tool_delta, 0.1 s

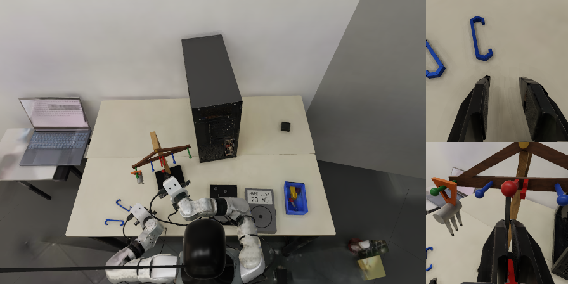R -198 866 393, -54 11 83, 83 -10 55, 4. L -357 1109 334, -60 57 56, 68 -2 74, 28. Camera 1147, -2 85 53, 100 3 0

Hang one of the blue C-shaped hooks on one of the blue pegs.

R500500500500500500496 L511482513510489495499
